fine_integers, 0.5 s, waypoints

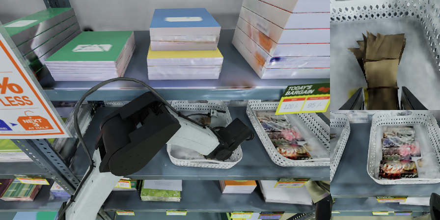R 105 -355 229, 84 3 -54, 1 -100 -4, 98. L 340 -90 54, 85 -5 -52, -10 -99 -6, 37. Camera -87 74 557, 74 2 -67, 1 -100 -2
10481,-35515,22912,-27241,188,-14910,9820,33975,-9041,5447,-27321,1767,-15306,3694

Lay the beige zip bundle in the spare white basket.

10483,-35531,22918,-27244,189,-14921,9820,33981,-9441,2847,-28038,1346,-14402,2046
